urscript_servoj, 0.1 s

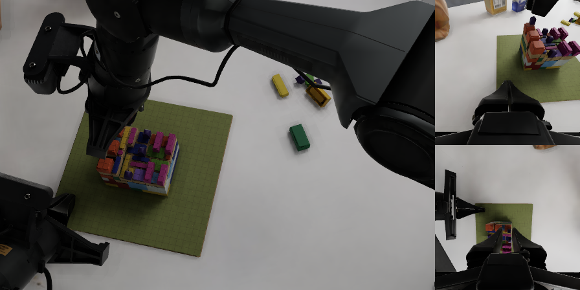R joints 57 125 -99 12 59 -27, 331 46 91, 3 24 -97, 88 -46 -9, 19. L joints -32 103 -15 1 -43 2, 272 132 13, 62 -40 -68, -54 -84 0, 0. Camera 8 -3 688, 39 -9 -92, -27 -96 -2
servoj([0.9919, 2.1827, -1.7257, 0.2015, 1.0332, -0.4665]) # right
rq_move(207) # right
servoj([-0.5590, 1.8051, -0.2658, 0.0159, -0.7490, 0.0288]) # left
rq_move(255) # left

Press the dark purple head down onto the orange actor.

servoj([0.9929, 2.1800, -1.7217, 0.1925, 1.0294, -0.4582]) # right
rq_move(211) # right
servoj([-0.5595, 1.8086, -0.2689, 0.0168, -0.7165, 0.0249]) # left
